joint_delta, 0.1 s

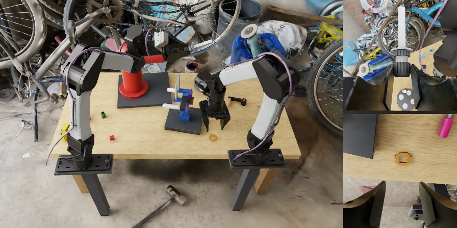R joints 38 90 45 -45 1 34, 156 -187 472, 2 0 -100, 7 -100 0, 57. L joints -35 107 69 55 60 16, 324 -72 746, -10 -98 15, -87 2 -49, 28. Camera -578 26 1402, 66 -3 -75, -4 -100 0

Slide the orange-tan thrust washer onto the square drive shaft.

R496513487547502519499 L500500500500500500472
